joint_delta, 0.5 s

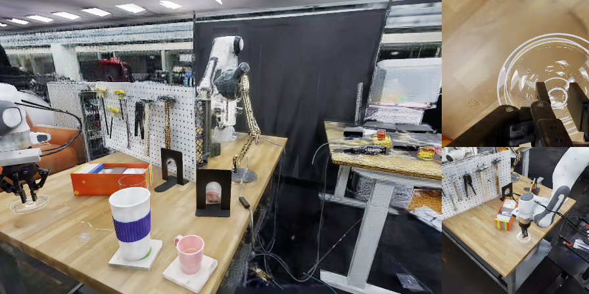R joints 37 21 5 -138 -6 159 -9, 371 332 66, 1 0 -100, -81 59 -1, 22. Camera 120 -478 438, 84 45 -30, 47 -88 3

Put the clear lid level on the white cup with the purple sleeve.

R407251467375566374312478
